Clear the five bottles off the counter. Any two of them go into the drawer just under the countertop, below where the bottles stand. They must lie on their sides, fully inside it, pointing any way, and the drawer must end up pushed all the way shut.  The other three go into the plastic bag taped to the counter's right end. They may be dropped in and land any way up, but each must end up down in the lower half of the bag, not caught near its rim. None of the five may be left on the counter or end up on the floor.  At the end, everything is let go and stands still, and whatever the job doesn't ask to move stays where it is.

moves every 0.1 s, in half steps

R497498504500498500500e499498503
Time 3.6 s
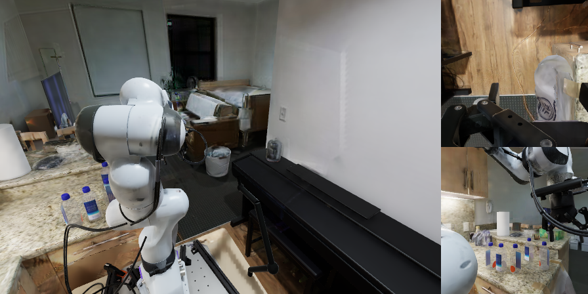C524 R442618473516599499409514460088e450533356

R491494513498490501500e497496512
R478488528498480501500e493490528
R463478548496468502500e487484548
R445470570496456502500e480478569
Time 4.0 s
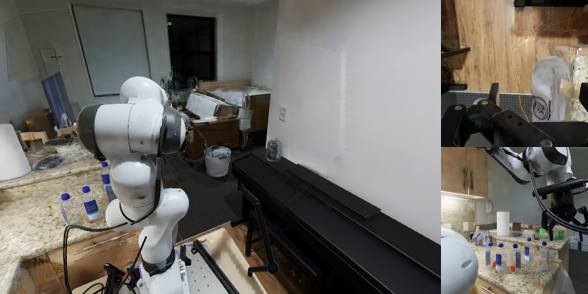C524 R440617475516599500414514451088e450532359

R427466590495444503500e472476591
R409468603491434504500e463474608
R393470615489426505500e456476622
R378476621489420505500e448480635
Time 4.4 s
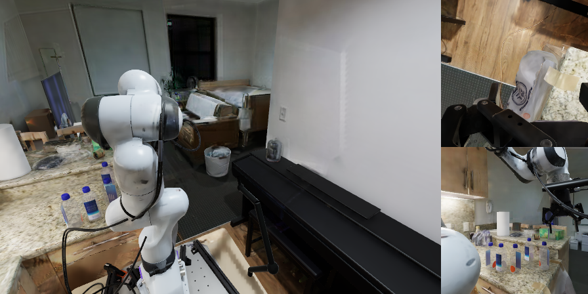C524 R428612487514599502434511426088e446530370

R364482624489414505500e442488640
R350488623489410505500e437496643
R340496620488408508500e432506642
R334502613488408508500e429514640
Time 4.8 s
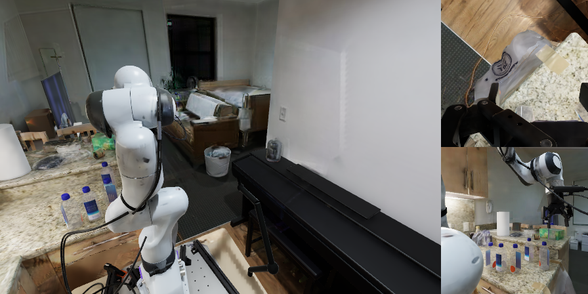C524 R410611500511599503467507406088e440528385

R332510603489410510500e428522633
R334514594489412510500e429530626
R340518582492418511500e433534616
R350520571492424511500e438538602
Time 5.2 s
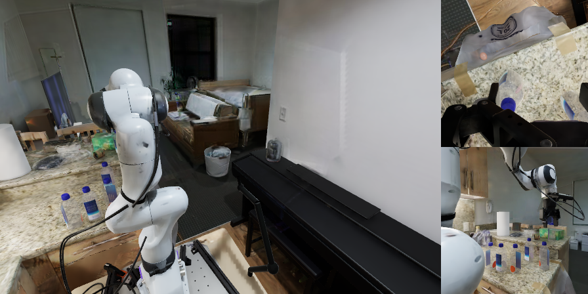C524 R383614512506600502516501401088e429532402

R365520557494434510500e442538589
R385516547494444510500e451536574
R407512537495456509500e459532559
R436504528495468509500e471524542
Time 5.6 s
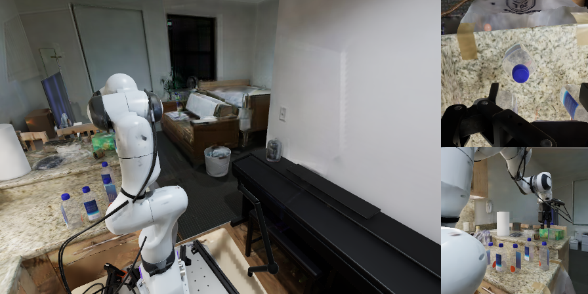C524 R367618517503600501542500409088e423536412

R461498521496480506500e482516528
R478492515498490505500
R488490508497494504500
R491490504
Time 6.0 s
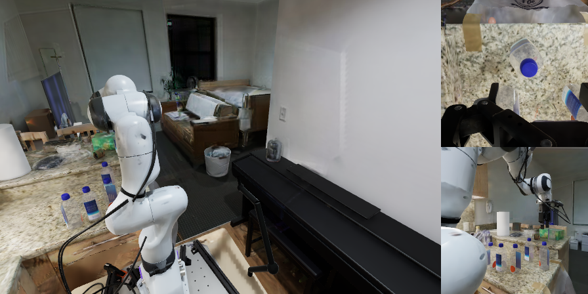C524 R365619519501600501547500412088e421537414

R492490502
R492492502
R495494503
R497496504
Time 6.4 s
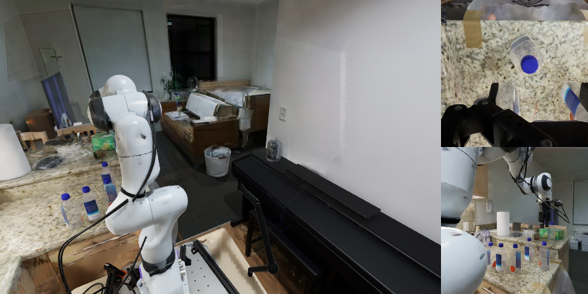C524 R364618519500600500548500412088e421537415

hold
hold
hold
hold
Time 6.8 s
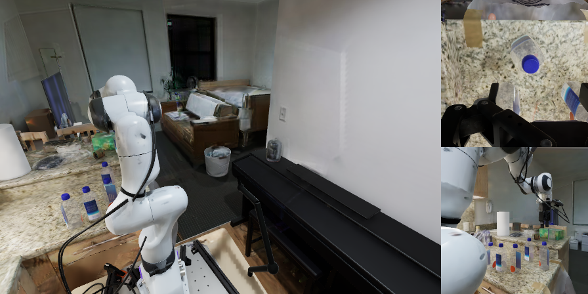C524 R364618520500600499548499412088e421538415

hold
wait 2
R501520497500500500478
R501540497500500500478
R500560496500500500480
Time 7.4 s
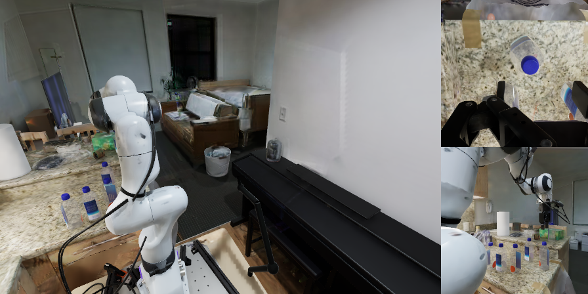C524 R364619520500600499548499412075e421538416

R501574497503500501490
R499578498
R500578496
R499574494
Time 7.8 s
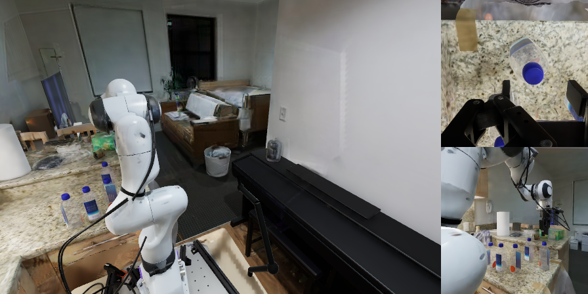C524 R364629520501600498548498412065e420539417

R499572494
R499572494
R499572494
R497560495
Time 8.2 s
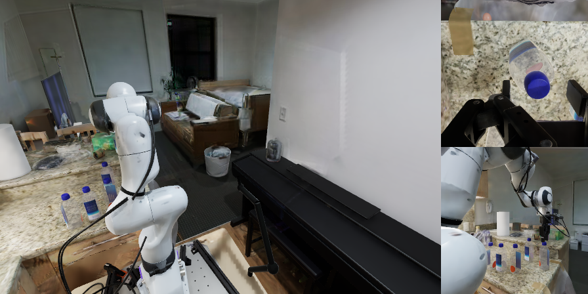C524 R364640519501600498548498412065e419540419

R497548495
R497528495504500503460
R497514495505500502460
R496506495505500502460
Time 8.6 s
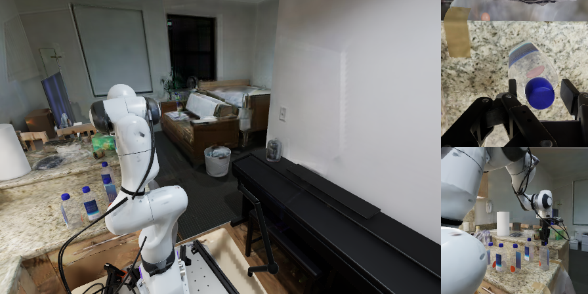C524 R364644519501600498548498412048e418541420

R497504495505500502460
R497504495505500502460
R497504495505500502467
R498504492503500501468
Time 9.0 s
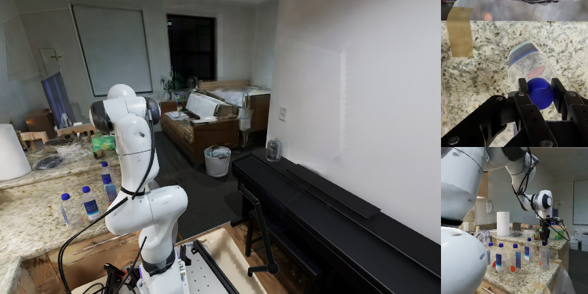C524 R364644520500600499548499412031e418541420

R500504491503500501468
R500504491500500500468
R501504493
R499504494
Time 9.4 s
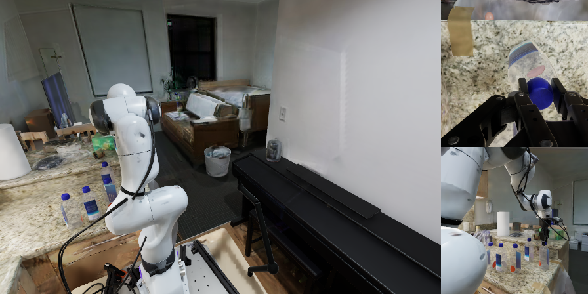C524 R364644519500600500548501412031e419540419

R500504496
R500504496
R501464497
R501424497
R501426497
R499432503
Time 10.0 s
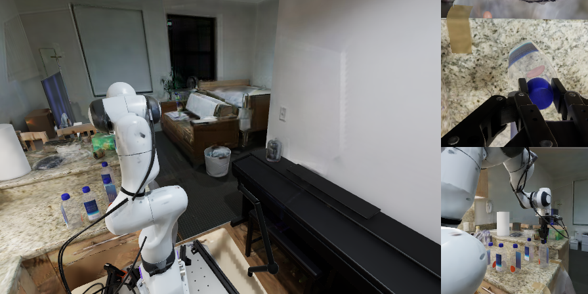C524 R364640518500600500549500413031e419539417

R501452506
R500470509
R500478509
R501480511
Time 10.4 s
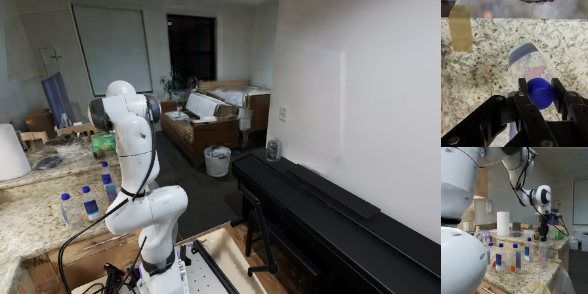C524 R364637517500600500549500413031e420538416

R499480512
R499486512
R500494509
R501500506
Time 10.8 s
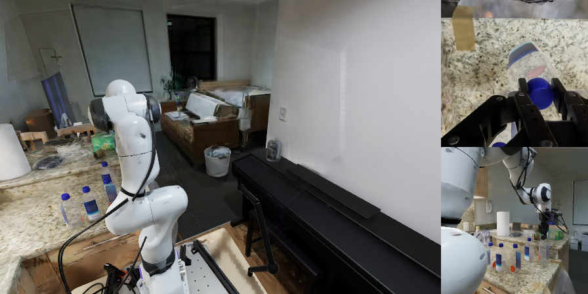C524 R363634518500600500548500412031e420538416

R503506505
R502506504
R502506504
hold
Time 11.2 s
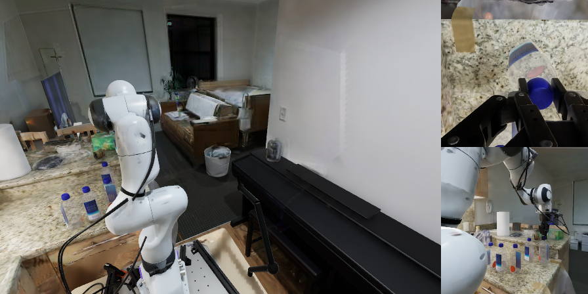C524 R364635518500600499548499412031e420539417

hold
hold
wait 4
R523498531e502506514
R579502598e507526552
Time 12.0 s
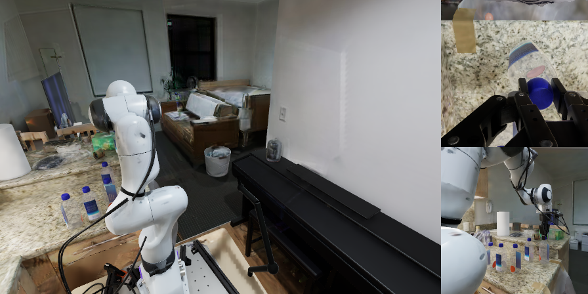C524 R365635520500600500547500412031e420540418

R638506656e515548588
R653512665e519556597
R609516619e512546576
R546516565
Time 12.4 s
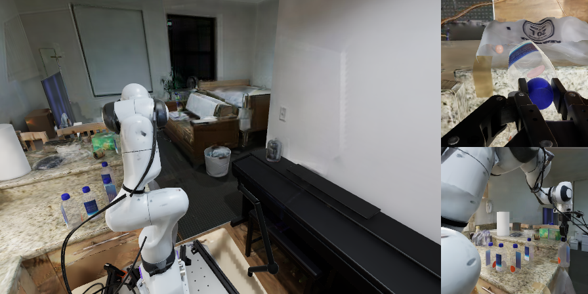C524 R387635541500600501545500411031e423544428

R492508521498494501490
R472500502498494501490
R478496495498494501490
R487496495
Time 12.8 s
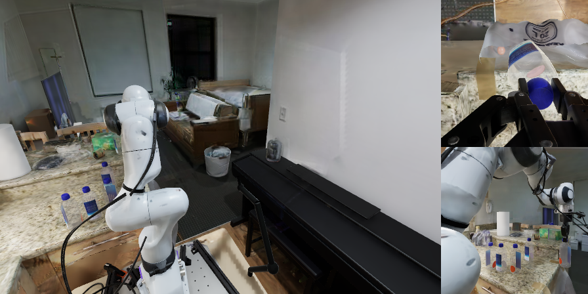C524 R386636542500600500547500412031e422546430

R492500497
hold
R500504500
hold
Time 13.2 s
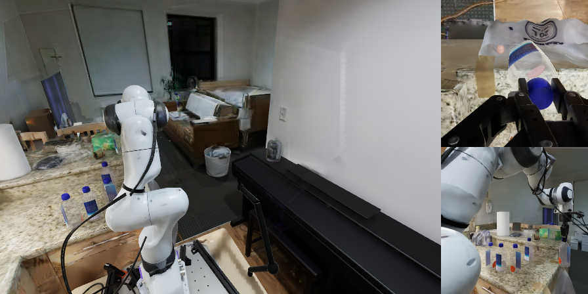C524 R385636542501600500548500412031e422546430

hold
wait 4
R503530501
R503560501
R503584501
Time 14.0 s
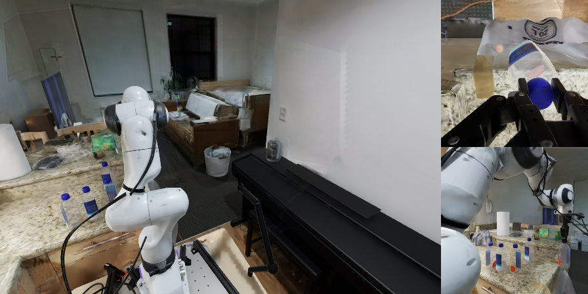C524 R385639542500600499548499412031e422547431

R501602502
R500606500
R502598499
R501572497
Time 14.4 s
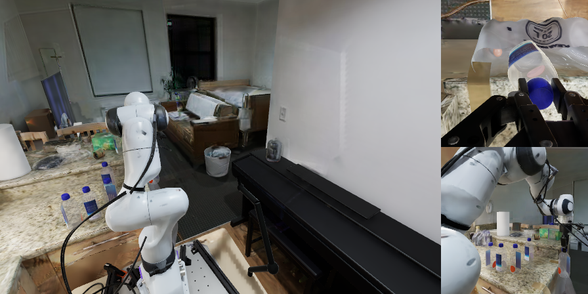C524 R385653542501600498548498412031e421551435

R501558497
R501546497
R498542496
R500538496
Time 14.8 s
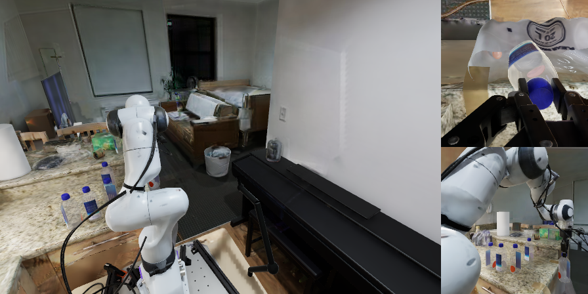C524 R385661542501600498548498412031e420553437

R500534496
R500530496
R498526496
R498524496
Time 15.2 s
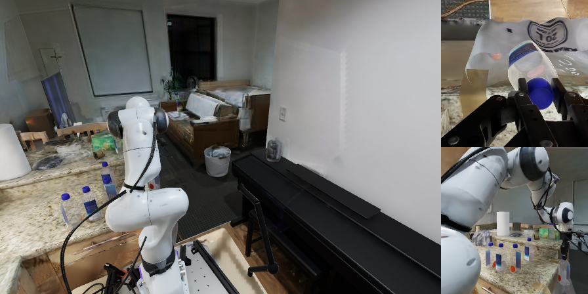C524 R385665542501600498548498412031e419554438

R498524496
R498524496
R500518496505500502534
R500512496505500502534
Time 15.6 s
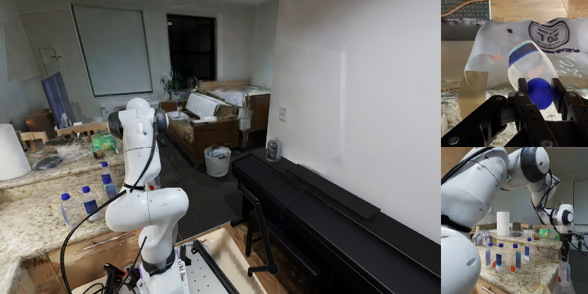C524 R385668543501600498548498412035e419555439

R500508496505500502534
R499504494503500501526
R499504494503500501517
R499502494503500501508
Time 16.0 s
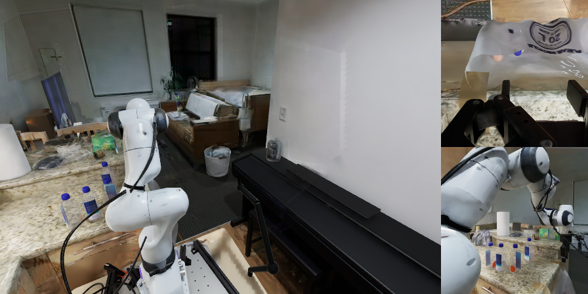C524 R385669543500600499548499412066e419555439

R499500494
R499498494
R499494494
R499492494
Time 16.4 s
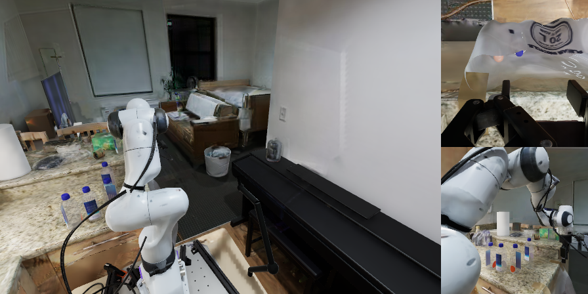C524 R385669542500600500548500412065e419555438

R498494496
R498496496
hold
hold
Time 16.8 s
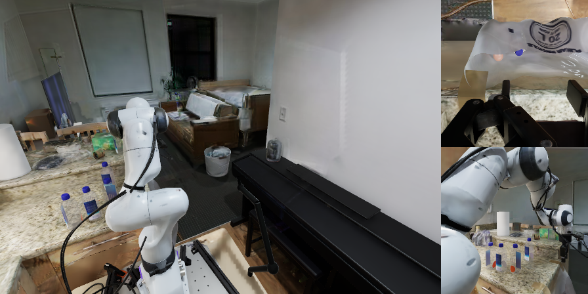C524 R385668542500600500548500412065e419554438

hold
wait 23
R461476496e489498494
R367412470e462488471
R252330420e434476440
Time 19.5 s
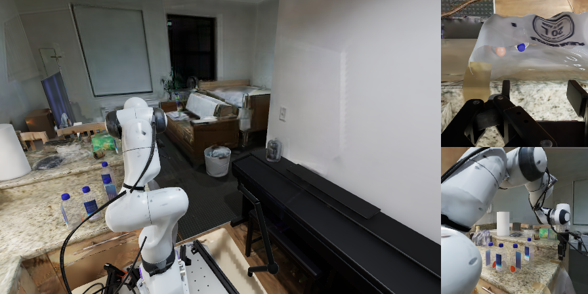C524 R381666542500600500547500412065e418554437

R281344420e443476445
R245298368e439464423
R350358403e466472446
R353346379e468474442
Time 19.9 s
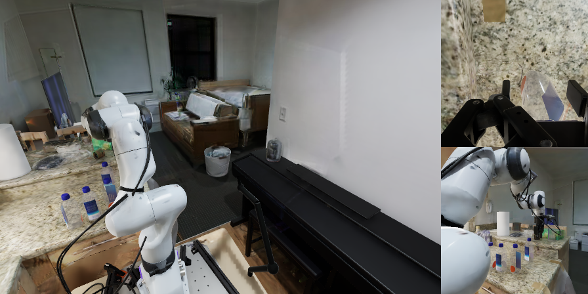C524 R341641526499600501549501413065e408550428

R389372391e477478451
R430412422e486486467
R471450456
R506482489
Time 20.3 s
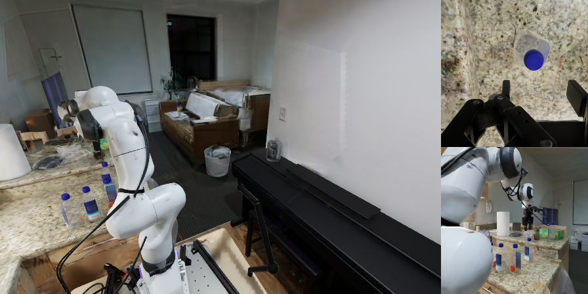C524 R324625512498600501549501413065e404548421

R522498505
R522500505
R517498503
R506498499
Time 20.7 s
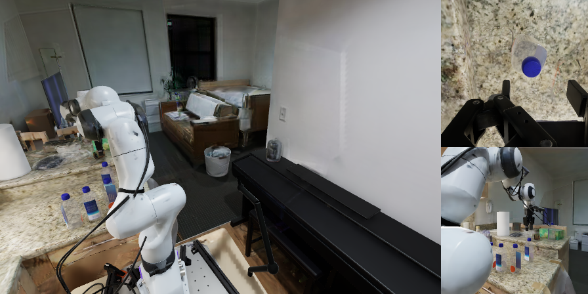C524 R327625513499600500547500412065e405548422

R501498497
R498496496
R498496496
R499496498
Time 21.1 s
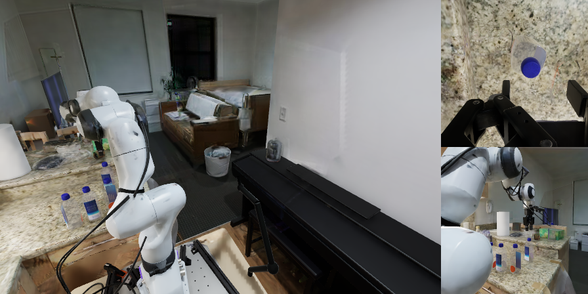C524 R327625512500600500548500412065e405548422

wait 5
R502518499
R502538499
R502556499
R501572502
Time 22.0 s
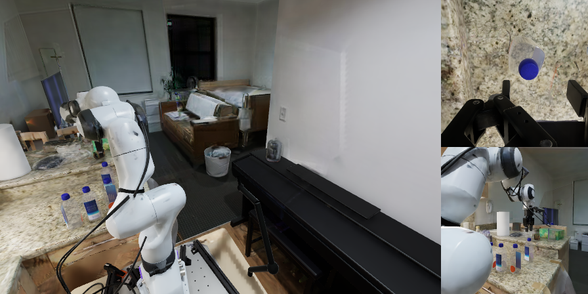C524 R328628512501600499548499412065e405548422

R497578504
R496580506
R496578506
R496576506
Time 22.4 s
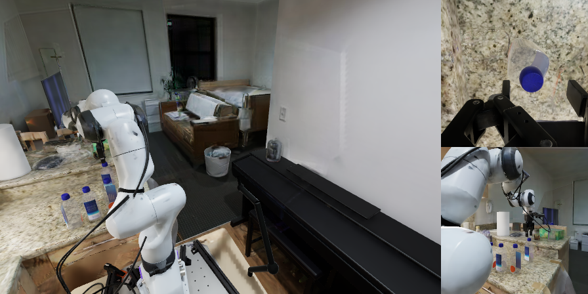C524 R328636512501600499548498412065e404549423

R496564506
R498552505
R496534506504500503460
R496522506504500503460
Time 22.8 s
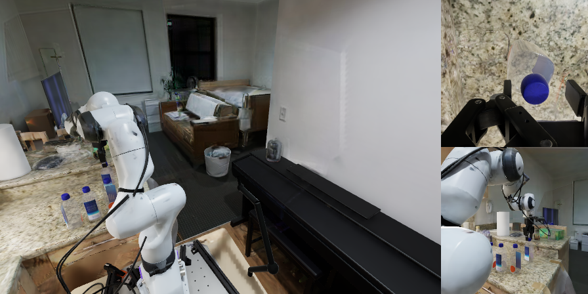C524 R328643512501600498548498412058e403550424

R496514506504500503460
R496514506504500503460
R496514506504500503460
R497512504504500503467
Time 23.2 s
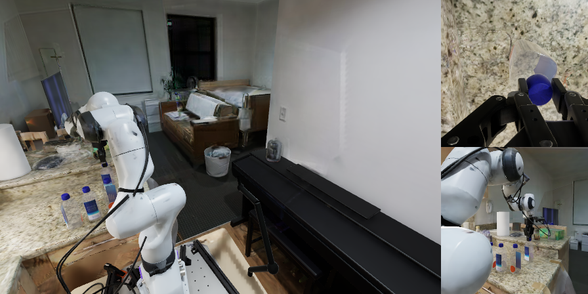C524 R327644512501600499548499412032e403550424

R499512503501500502468
R502512499501500502468
R502512499500500500468
R502512499
R502512499
R502512499
R502512499
R502472499
R502432499
R502434499
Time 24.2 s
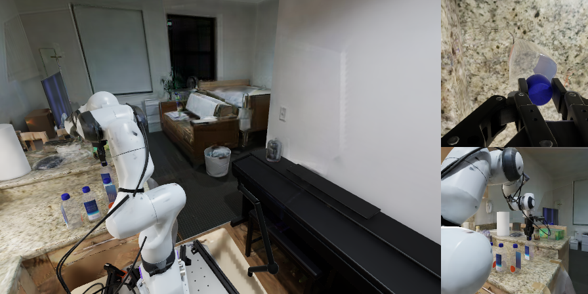C524 R327643513500600500548500412032e403550424

R503442496
R505462496
R506480495
R505490496
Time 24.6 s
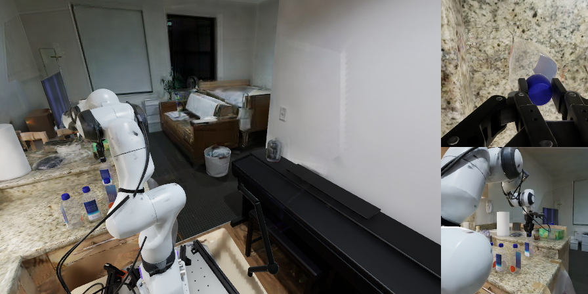C524 R327636512500600501548501412032e404548422

R502496499
hold
hold
hold
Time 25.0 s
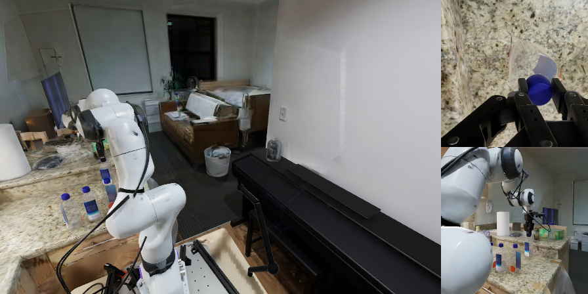C524 R327635512500600500548500412032e404548422

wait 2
R529502515e513494500
R606500543e542476496
R710500569e582454486
R809500574e619432466
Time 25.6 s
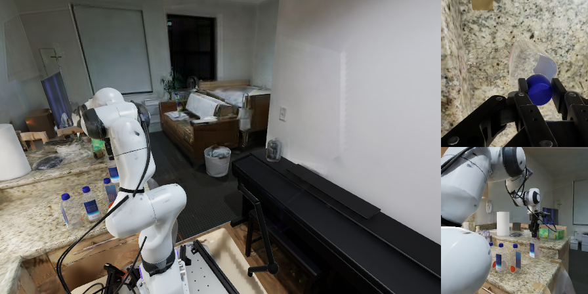C524 R337635518502600499547499412032e407548424

R754498546e603436460
R766500512503496505490e607430436
R734504476503494505490e594434423
R689510460503494505490e576444422
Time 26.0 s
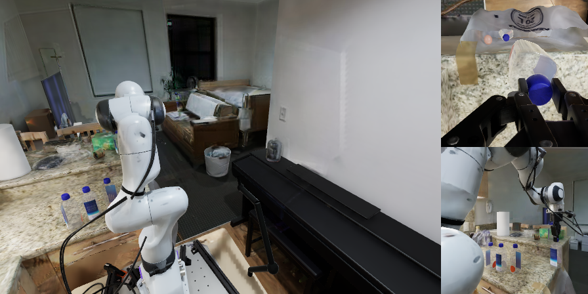C524 R380635528502600498546497411032e422540421

R621508461504494505490e552458436
R554506466505494506490
R507504472507494506490
R490504478504494505490
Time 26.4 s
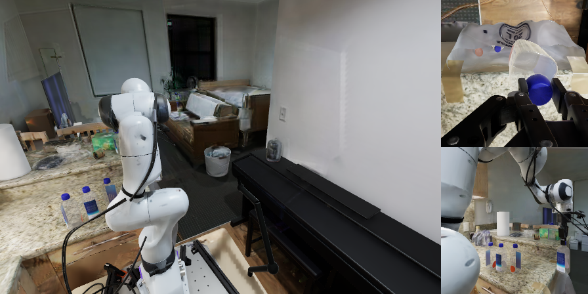C524 R396636525502600498546497411032e428537416

R491504485504496505490
R494502487504496505490
R498502490
R498500490
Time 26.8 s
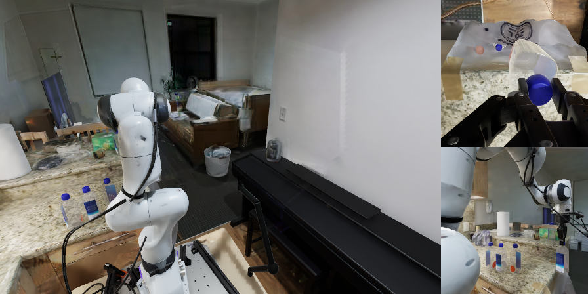C524 R395636524501600500548499412031e429536414

R497498495
hold
hold
hold
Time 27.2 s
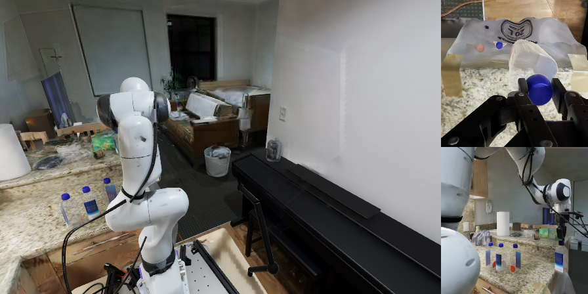C524 R395636523500600500548500412031e429535413

R500502504
R502502504
R500502504
hold
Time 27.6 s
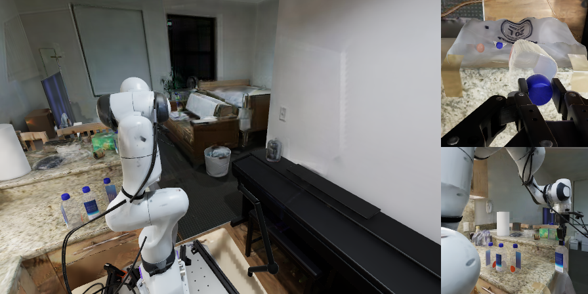C524 R395636523500600500548500412031e429535413

R499502503
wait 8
R499498503
R499498503
hold
hold
R498530501
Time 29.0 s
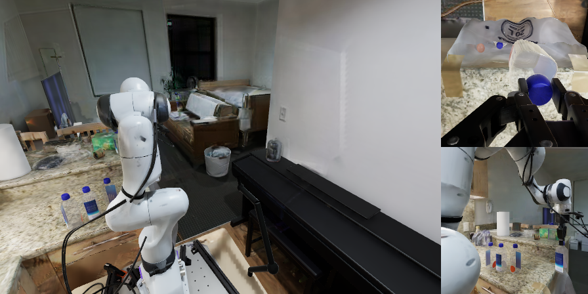C524 R395636523500600500548500412031e429535413

R500560500
R500584500
R500602496
R501606493
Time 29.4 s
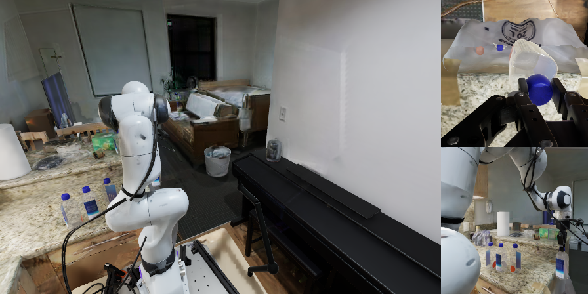C524 R395645524500600500548500412031e428537417

R502598490
R501570488
R501556488
R501544488
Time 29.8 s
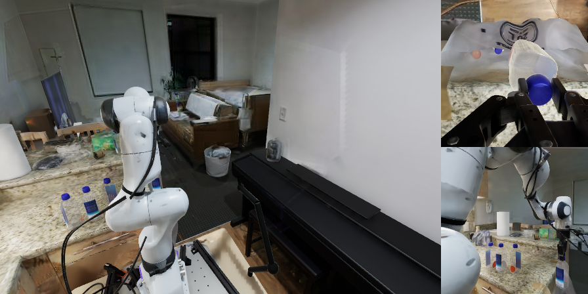C524 R395658525500600499548499412031e426540422

R501538488
R501536488
R501532488
R501528488
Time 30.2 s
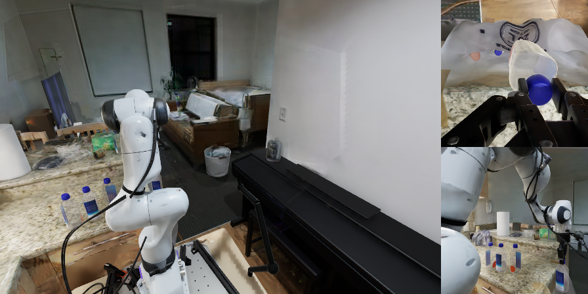C524 R395663525500600500548500412031e425541424

R500524487
R500522487
R500522487
R500520487
